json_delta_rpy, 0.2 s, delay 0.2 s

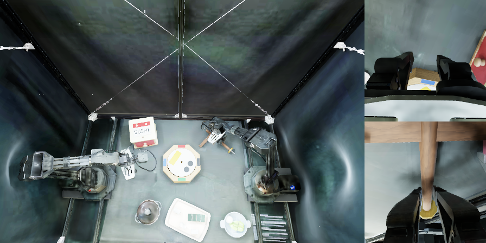R 251 -264 23, -21 -35 -91, 73 -68 10, 15. L 54 243 158, 6 -18 -98, 95 31 0, 35. Camera -206 -10 1247, 44 0 -90, 2 -100 1

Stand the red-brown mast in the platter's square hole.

{"right": {"position": {"x": -1.0, "y": -2.6, "z": 12.0}, "rotation": {"roll": 0.0, "pitch": 0.1, "yaw": 0.1}, "grip": 0.00}, "left": {"position": {"x": -1.1, "y": 0.3, "z": -0.4}, "rotation": {"roll": -0.2, "pitch": 0.2, "yaw": 0.0}}}
